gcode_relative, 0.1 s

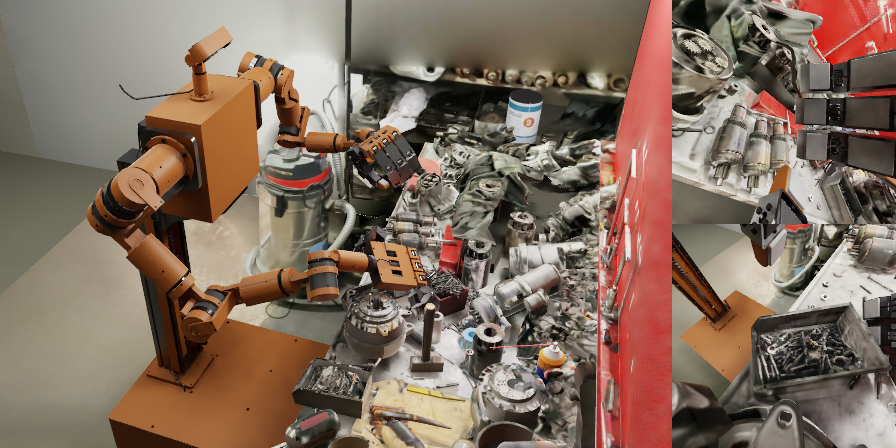R 487 -49 108, -77 11 -63, -62 12 77, 114, tips -129 -32 146, -225 -161 110, -204 -194 105, -175 -218 87. L 449 310 172, 43 1 -90, 90 -12 43, 22, tips -133 67 122, -119 91 119, -95 117 119, -72 141 108. Camera 915 -1471 1281, -28 78 -56, 94 34 0

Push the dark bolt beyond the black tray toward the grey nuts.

T1 G91 G1 X-5.9 Y2.5 Z-0.4 A-0.2 B0.0 C1.4 S113.9
T2 G91 G1 X0.0 Y0.0 Z0.0 A0.0 B0.0 C0.0 S21.4
